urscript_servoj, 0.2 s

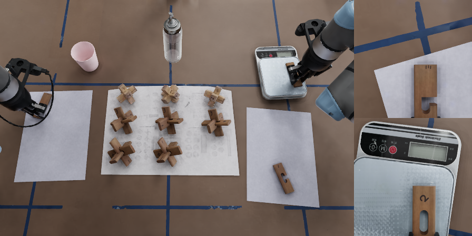R joints 55 -67 79 -72 124 36, 594 -424 47, 0 0 -100, 18 -98 0, 28. L joints -45 -105 -89 -112 -120 -40, 486 419 14, 0 0 -100, -25 -97 0, 28. Camera 182 -25 809, 34 -1 -94, 0 -100 1
servoj([0.9536, -1.1673, 1.3758, -1.2527, 2.1619, 0.6306]) # right
rq_move(173) # right
servoj([-0.7941, -1.8263, -1.5570, -1.9612, -2.0871, -0.7067]) # left
rq_move(173) # left

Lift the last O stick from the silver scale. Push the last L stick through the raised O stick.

servoj([0.9533, -1.1673, 1.3758, -1.2523, 2.1614, 0.6321]) # right
rq_move(254) # right
rq_move(254) # left
